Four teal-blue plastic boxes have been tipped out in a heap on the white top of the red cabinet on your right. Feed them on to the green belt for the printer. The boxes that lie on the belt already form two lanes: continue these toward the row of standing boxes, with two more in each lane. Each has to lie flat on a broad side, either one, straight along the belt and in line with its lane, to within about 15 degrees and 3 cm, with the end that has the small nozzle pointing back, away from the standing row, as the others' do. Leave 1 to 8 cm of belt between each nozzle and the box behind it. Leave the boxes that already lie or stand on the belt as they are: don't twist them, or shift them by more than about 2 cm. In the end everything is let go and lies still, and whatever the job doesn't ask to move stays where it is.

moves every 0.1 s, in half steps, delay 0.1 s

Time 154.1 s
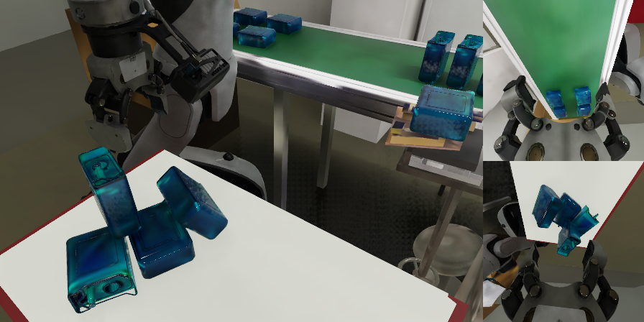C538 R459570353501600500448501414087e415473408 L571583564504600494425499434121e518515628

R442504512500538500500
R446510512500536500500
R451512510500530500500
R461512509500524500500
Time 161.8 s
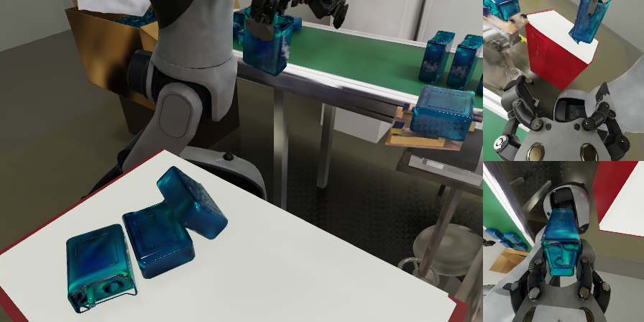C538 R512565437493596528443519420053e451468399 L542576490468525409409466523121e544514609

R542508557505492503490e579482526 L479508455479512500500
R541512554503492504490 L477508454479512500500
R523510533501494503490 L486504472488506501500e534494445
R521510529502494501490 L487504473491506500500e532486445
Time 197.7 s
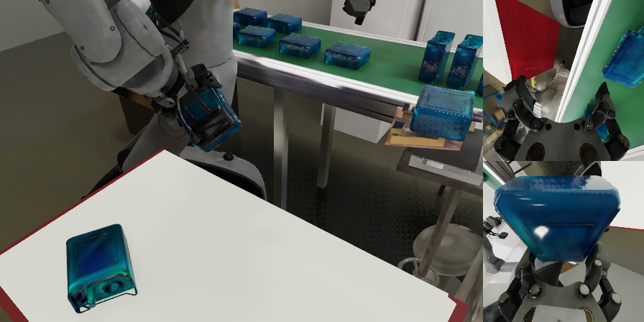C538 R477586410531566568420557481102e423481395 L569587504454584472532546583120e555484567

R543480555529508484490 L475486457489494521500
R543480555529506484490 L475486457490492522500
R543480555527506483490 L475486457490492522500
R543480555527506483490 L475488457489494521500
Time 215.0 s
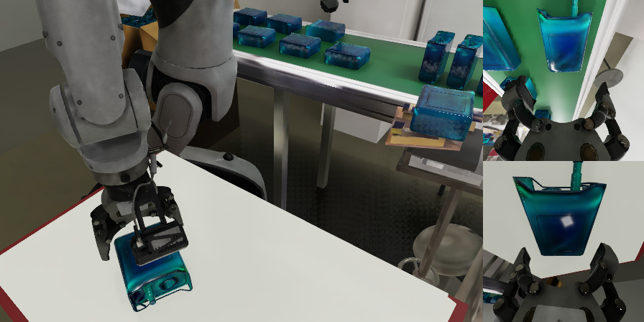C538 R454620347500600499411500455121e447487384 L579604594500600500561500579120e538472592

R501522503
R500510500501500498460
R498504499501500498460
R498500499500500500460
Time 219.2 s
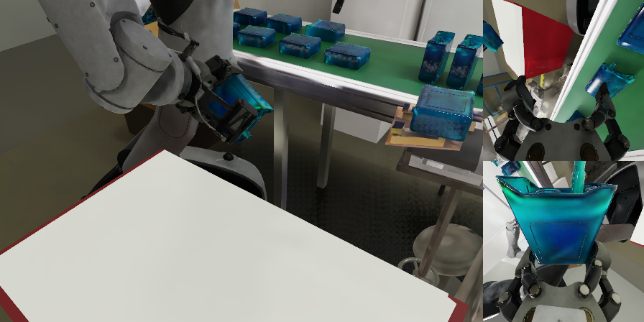C538 R489581411545548576434575491102e432483389 L560581525450573453519562576120e546475582

R536480565527498483490 L476488435488494518500
R536480565527498483490 L476488435488494518500
R536480565527498483490 L476488435488496518500e521530495
R534480564527498483490 L476488435488496518500e521532495
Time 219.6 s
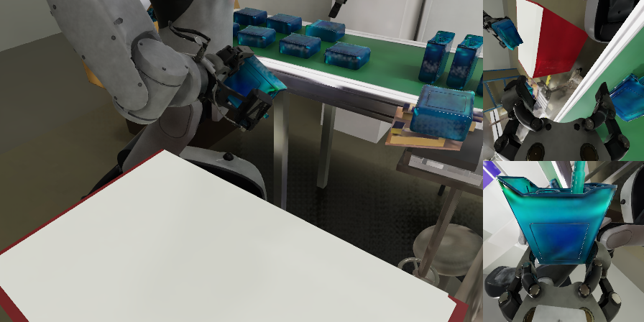C538 R495578423548528583443582506102e431491385 L555578512444562445507570571120e549480580

R534480564527500483490 L476488435488494518500
R536480565526500485490 L476488435488494518500
R536480565525498484490 L476490435488494518500
R536480565525498484490 L476490435489494517500
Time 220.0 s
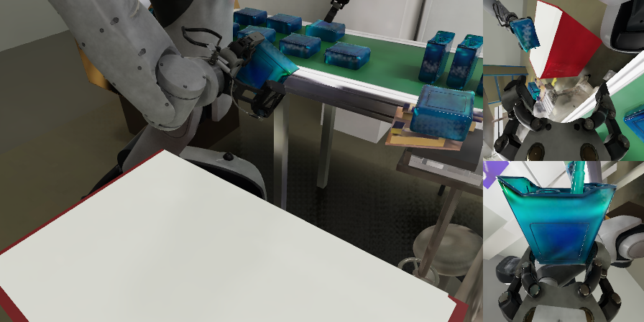C538 R502574435550508586452585520102e430503381 L551575498440550437495576565120e553485578

R536480565525498484490 L473492436489494517500
R534480564526498485490 L473490436489496517500
R534482564526498485490 L473492436489496517500
R534484564524498485490 L474492434490494515500
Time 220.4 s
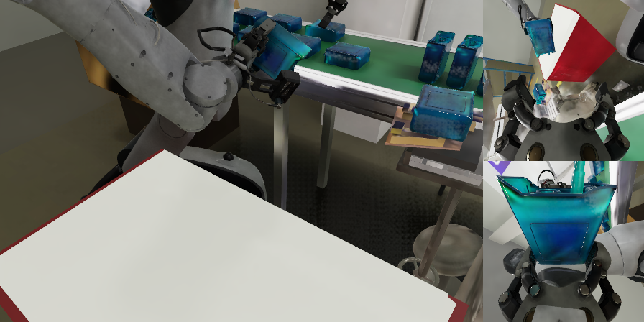C538 R509571447549488586461585534102e431517378 L547573485439538431483580558120e556490573

R532486558521500486490 L473496440492496514500
R528486549517500489490 L475496450493498512500
R524488540514500491490 L481498460493498510500e512528490
R515492524507500495490 L489498478494498506500e507520499
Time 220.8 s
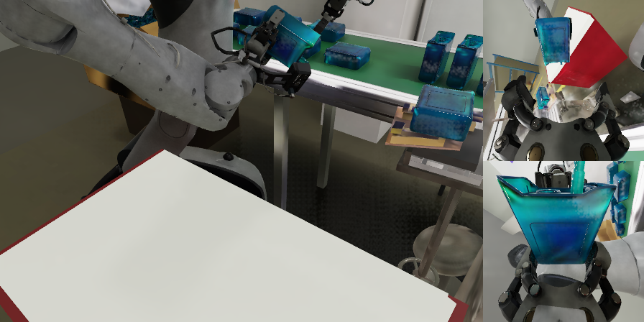C538 R515569457548474584467583545102e432532378 L543572475438529427475581553120e558494569

R511496517507498495490 L489500483
R513498518506498494490 L489500483498498504500
R512496520505500496490 L485500481497500505500
R511496517505500496490 L488502484497500505500
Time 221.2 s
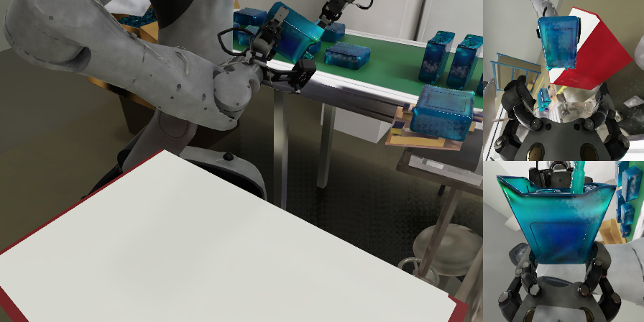C538 R517568461547470583469582548102e433538379 L541572472438526426472581552120e559497568

R509496514 L490502485
R508496511504500497490 L492500489498500504500
R506498510 L492500489
R506498510504500497490 L491500491498500504500
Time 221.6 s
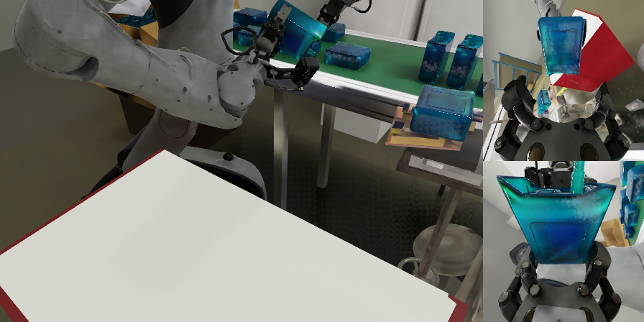C538 R518568463547467582470581549102e434542380 L540572469438524425471581551120e560498567

R506498510 L491500491
R505498507 L495500493
R503500504 L496500495
hold
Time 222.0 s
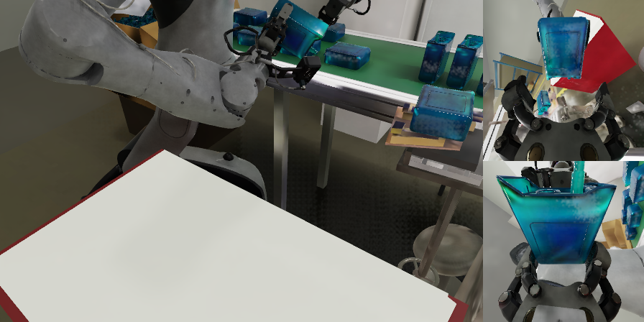C538 R519567464546466582470581551102e435544380 L540572468438523425470581550120e560499565

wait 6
L487502486499498502500
L476506473
L468508467
L471508469
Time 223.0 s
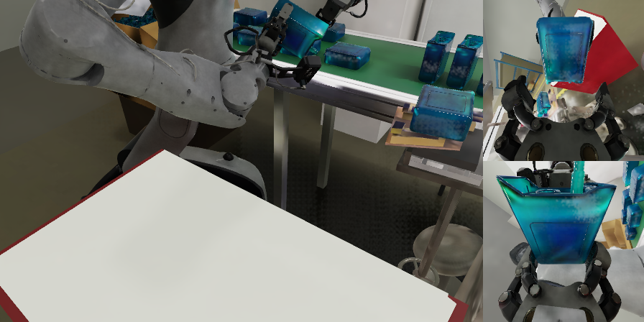C538 R519568464546466582471581550102e435544380 L536573463439523424469581549120e561500563

L475506475
L482504483
L485504485
L487504486
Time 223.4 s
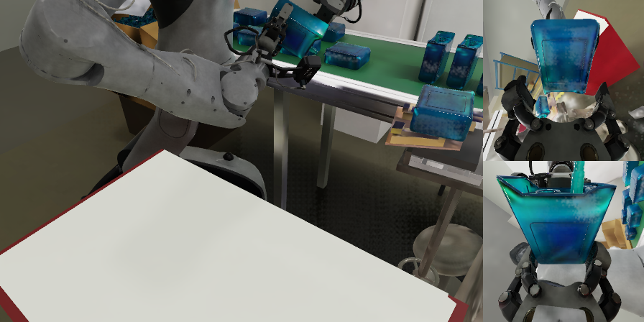C538 R519568464546466582471581550102e435544380 L532575459439523424469581549120e561501560

L489502487
L491502491
L493502492
L496502495
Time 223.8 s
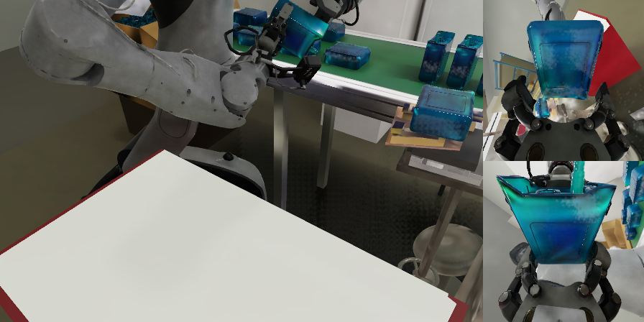C538 R519568464546466582471581550102e435544380 L530575457438522425469581550120e561502558

L495502493
L495502493
L495502493
L499500497498500499460
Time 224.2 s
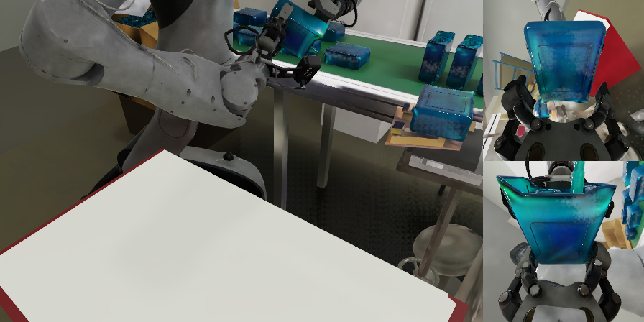C538 R519568464546466582471581550102e435544380 L529576456438522425469581550120e561502557

L500500500498500499460e498494490
L500500500500500500460e498494492
L500500500500500500460
L500498500500500500460
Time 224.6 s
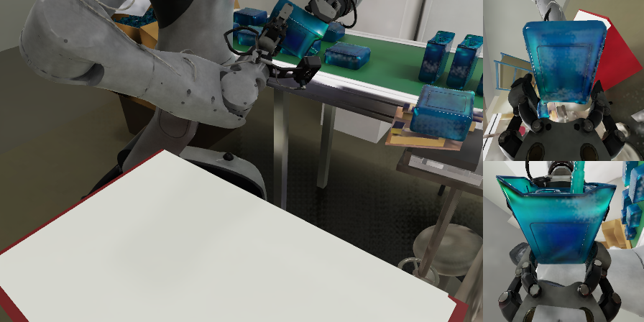C538 R519568464546466582470581550102e435544380 L529576456438522424469581549104e561502556

L500498500500500500460
hold
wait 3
R500500500501500498520
R500500500501500498520
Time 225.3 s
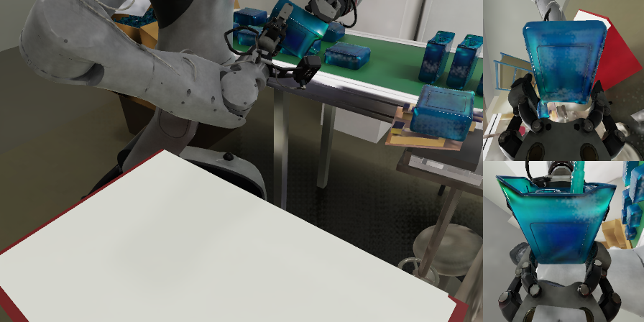C538 R519568464546466582471581551102e435544381 L529576456439522424469581549104e561501556

R500500500500500500517
hold
hold
hold
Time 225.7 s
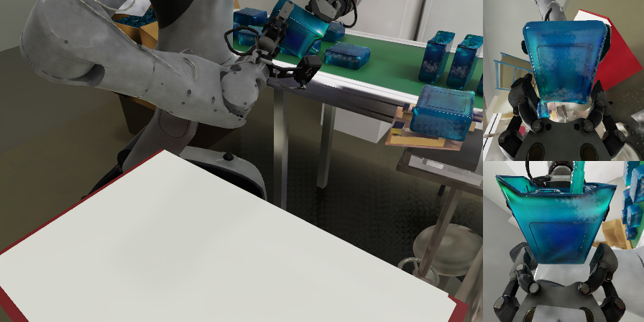C538 R519567464546466582471581551119e435544380 L529575456439522424469581549104e561501557

hold
R495504493 L509498509502496501490
R491506484 L515496519504492505490
R484514466 L530496537510484507490
R476520455 L539498550512480511490
R475526450 L544500558512476511490
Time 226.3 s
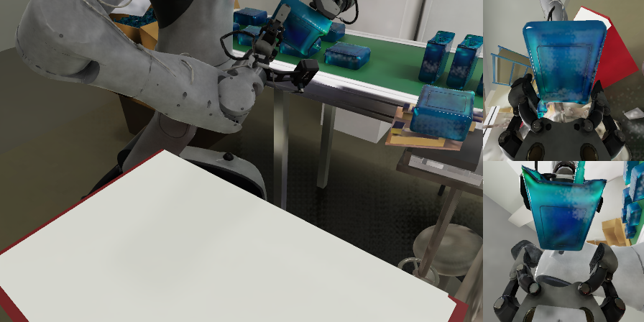C538 R517569460545465582471581551119e434542380 L533575461443523421462578550104e560499561

R475524450 L543502559514474512490
R471514448 L540504560516474513490
R468506449 L540504560516474513490
R466498453 L540506560516472513490
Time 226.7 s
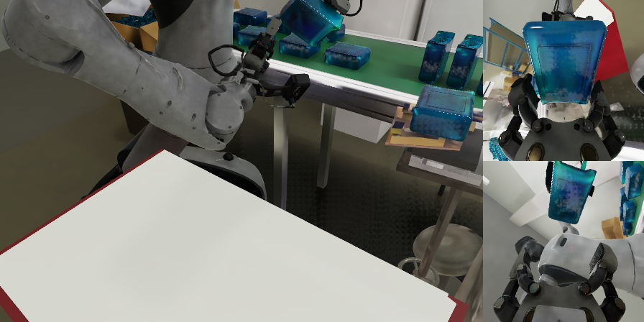C538 R510571449545465582471581551119e432535379 L542575474457528414445567549104e557495576

R466494453 L542506561516470513490e476490574
R467490455 L540508560515470515490e472494573
R468490458 L540506560515470515490
R477494472 L540508560516470513490
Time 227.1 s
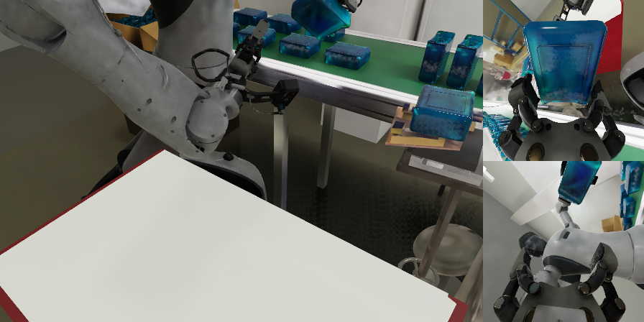C538 R504569440546465582471581551119e431528378 L550577486472534410429556544104e552492589

R487500482 L540508560516470513490
R495500493 L538510561517470516490
R497500496 L538510561517468516490
L540510560517468516490e455496558
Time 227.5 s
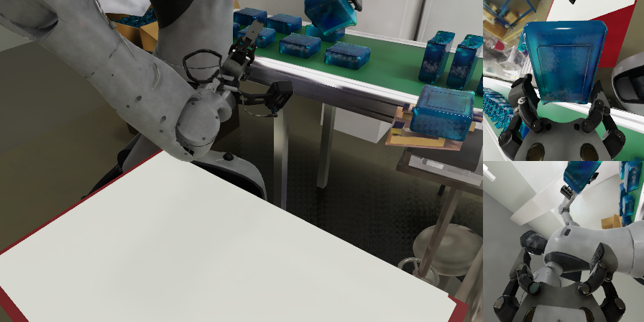C538 R502568438546466582471581550119e431525378 L558580498487543411416543533104e545490599

L539510559517468516490e455498555
L539508559517468516490
L536510560518468514490
L539510559518468514490
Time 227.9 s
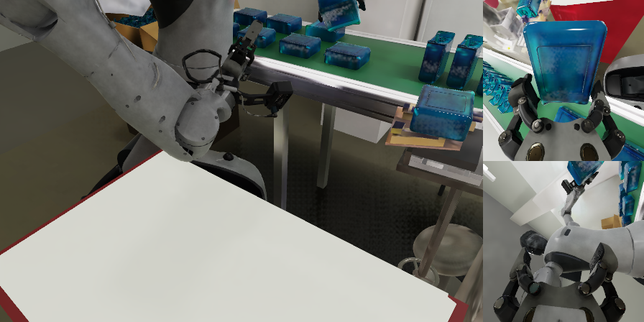C538 R502568438546466582471581550119e431525378 L566582511502554416406530517104e537488608

L536512560517468516490
L538512561517470516490e468492521
L536514560517470516490e472492519
L540512557516468513490
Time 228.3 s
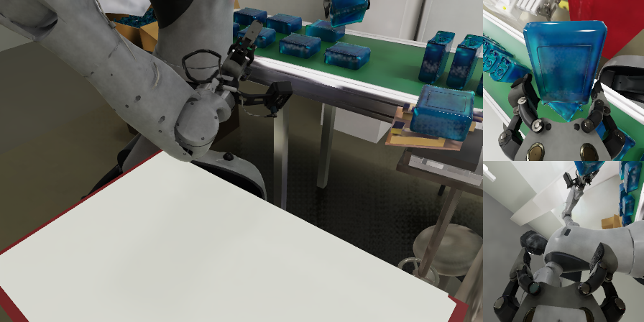C538 R502568438546466582471581551119e431525378 L573585523512564425401517498104e531485611

L538514561518468514490
L535516562519470515490
L537516563519470515490
L535518562517470516490e494492499
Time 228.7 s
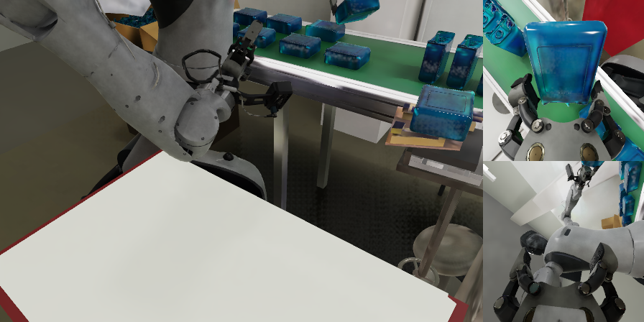C538 R502568438546466582471581551119e431525378 L580588535521575437403508478104e529481611

L535520562517470516490e497498501
L536520560518470514490
L536520560518472514490
L534520559516472513490
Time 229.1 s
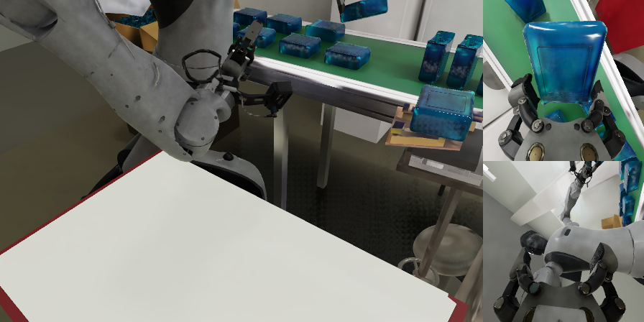C538 R502568438546466582471581551119e431525378 L588592548524584452409502458103e529480609

L534522559515472515490
L532524558517474516490
L532526558518474514490e520514493
L533528556516474513490e522520496
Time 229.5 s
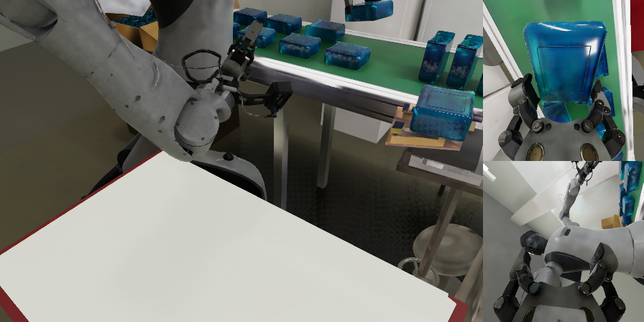C538 R502568438546466582471581551119e431525378 L594597560523592467420499441103e533480606

L533530554513476514490
L519520533507486508490
L514520528508488506490
L515524531508486506490
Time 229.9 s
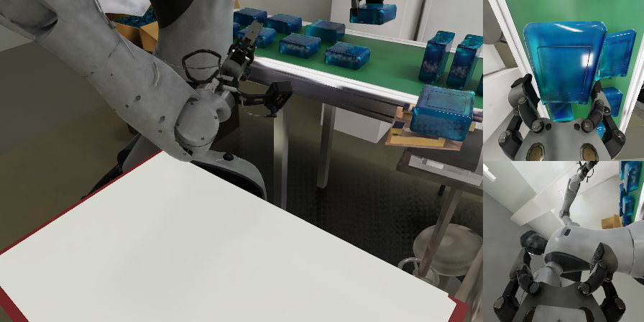C538 R502568438546466582471581551119e431525378 L599601568521595476428498430103e536483605

L516526534510486507490
L507516520506492506490
L506516510504494505490
L506518510503494504490
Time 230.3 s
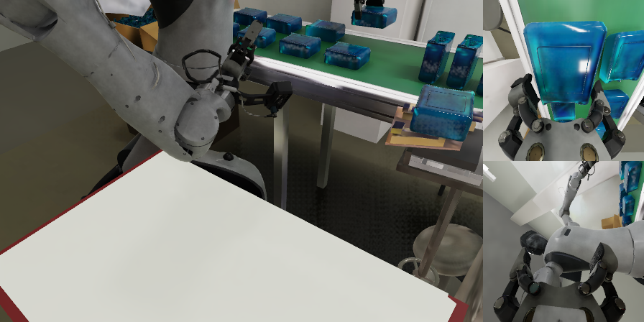C538 R502568438546466582471581551119e431525378 L602604573519596482434499425103e540484603

L503520511504494505490
L502518510504494505490
L503514506503496504490e506514501
L503512506e505512503
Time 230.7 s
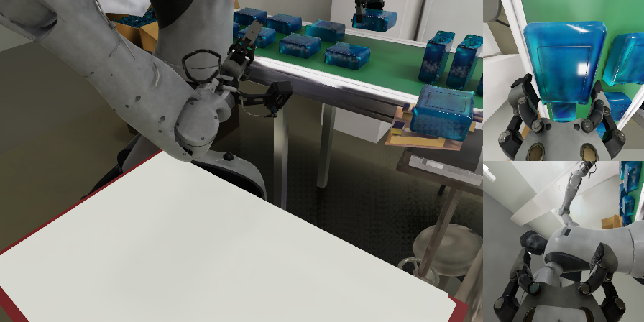C538 R502568438546466582471581551119e431525378 L603608575518597485437500423103e542486602

L502512505501496503490
L499512506
L502510505504496502490
L501508503
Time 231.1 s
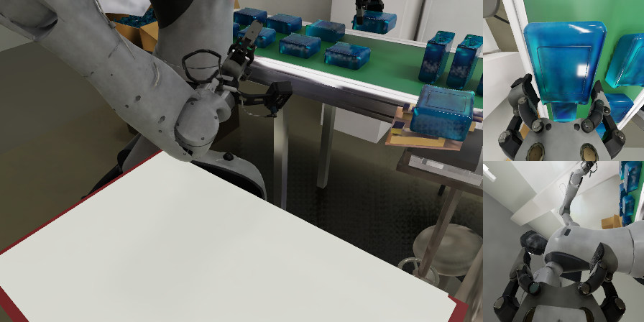C538 R502568438546466582471581551119e431525378 L603609576517598487439500421103e543488601

L500504500
hold
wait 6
L500516500
L502530501
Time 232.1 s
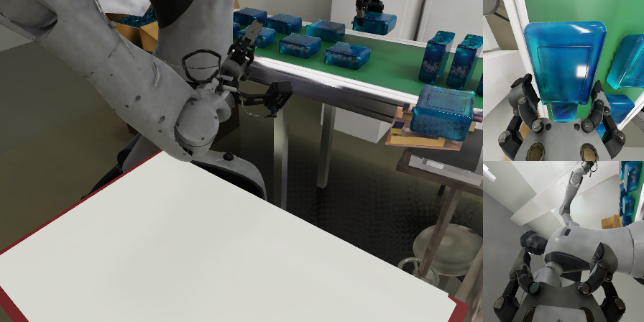C538 R502568438546466582471581551119e431525378 L604611576517598487439500421103e544489601

L499546502
L499552502
L497546501
L499538502
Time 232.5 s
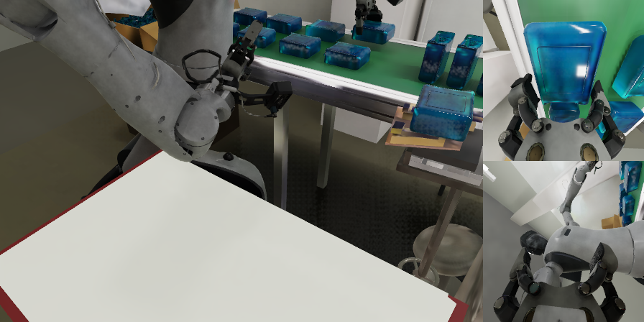C538 R502568438546466582471581551119e431525378 L603620576516598487439500421103e547494599

L502524501
L499516502
L502506501501502498518
L502502501501502498518
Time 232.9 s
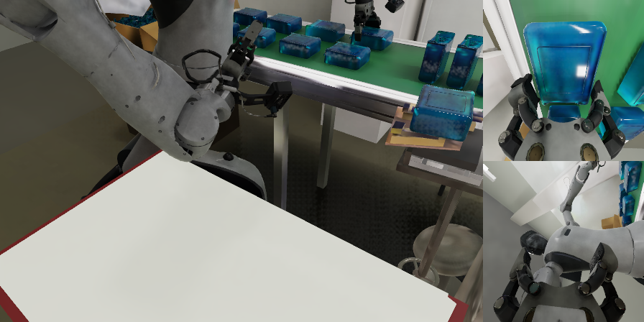C538 R502568438546466582471581551119e431525378 L603623576517598488439500421104e549496598

L500500500500500500516
hold
hold
hold
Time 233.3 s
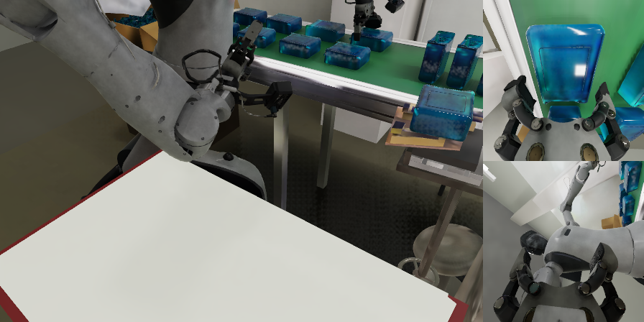C538 R502568438546466582471581551119e431525378 L604623576517598488439500421120e548496598

hold
L500484500
L500468500
L503444499e471472525
L502430501e463468530
L505418498
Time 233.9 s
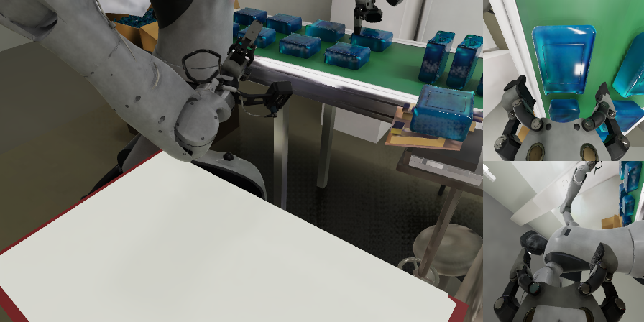C538 R502568438546466582471581551119e431525378 L603614576516598488439500421120e545491601

L505414498
L504446500
L504480500
L496500503
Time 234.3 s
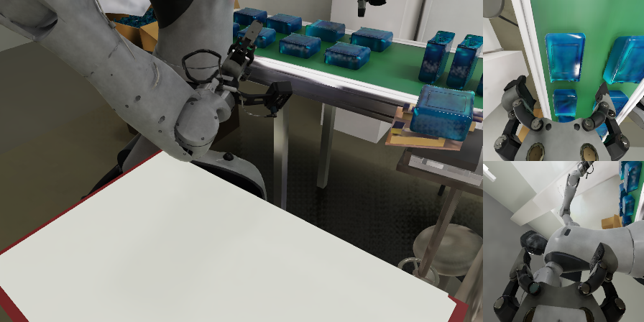C538 R502568438546466582471581551119e431525378 L604603576517598488438501421120e540486604

L497502501
hold
hold
hold
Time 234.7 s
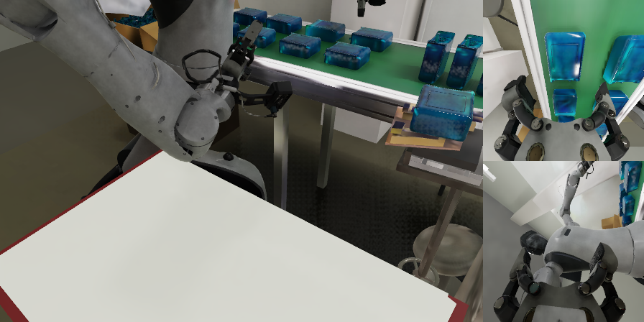C538 R502568438546466582471581551119e431525378 L604603576517598488439500421120e540486604

hold
hold
hold
hold
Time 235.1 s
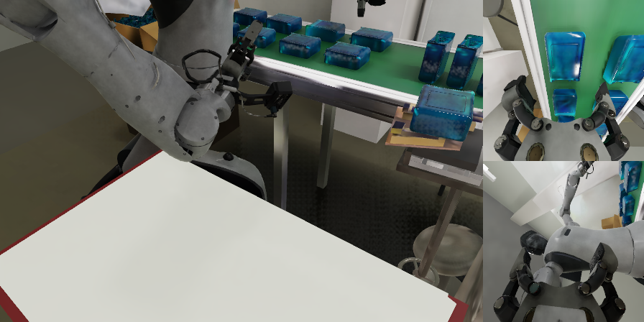C538 R502568438546466582471581551119e431525378 L604603576517598488439500421120e540486604

hold
hold
hold
hold
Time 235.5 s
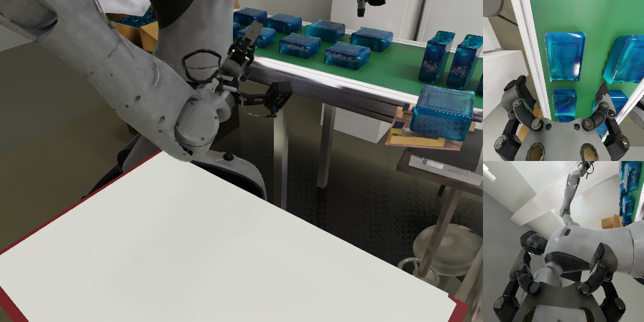C538 R502568438546466582471581551119e431525378 L604603576517598488439500421120e540486604

done
